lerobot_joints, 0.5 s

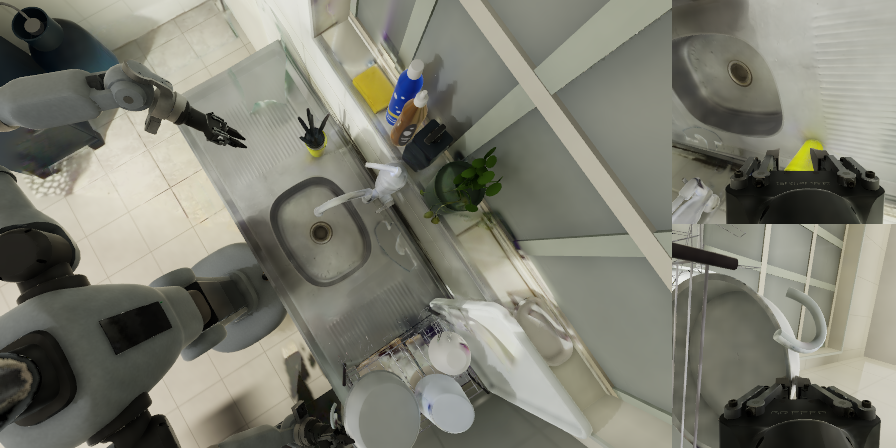R joints 80 -64 -128 76 -66 18 81, 285 -547 210, 71 -7 70, -69 13 71, 8. L joints 172 -11 -124 -111 70 -47 -4, 446 350 203, 47 -46 -75, 20 89 -42, 35. Camera 509 -86 1042, 6 8 -99, 85 -53 1
{"right_j1.pos": 80.0, "right_j2.pos": -64.0, "right_j3.pos": -128.1, "right_j4.pos": 75.9, "right_j5.pos": -65.5, "right_j6.pos": 18.1, "right_j7.pos": 81.2, "right_grip.pos": 8, "left_j1.pos": 171.5, "left_j2.pos": -10.6, "left_j3.pos": -124.0, "left_j4.pos": -110.9, "left_j5.pos": 70.5, "left_j6.pos": -46.6, "left_j7.pos": -4.4, "left_grip.pos": 34}

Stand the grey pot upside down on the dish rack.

{"right_j1.pos": 79.7, "right_j2.pos": -64.0, "right_j3.pos": -128.4, "right_j4.pos": 75.2, "right_j5.pos": -65.5, "right_j6.pos": 18.4, "right_j7.pos": 80.3, "right_grip.pos": 0, "left_j1.pos": 171.5, "left_j2.pos": -10.6, "left_j3.pos": -124.0, "left_j4.pos": -110.9, "left_j5.pos": 70.5, "left_j6.pos": -46.6, "left_j7.pos": -4.4, "left_grip.pos": 35}
